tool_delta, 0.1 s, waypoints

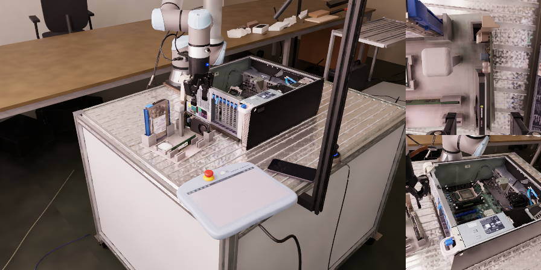R -13 583 1266, 0 100 -1, 68 1 73, 55. Camera 746, 0 50 87, 100 0 0

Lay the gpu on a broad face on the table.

R499500567499501500495
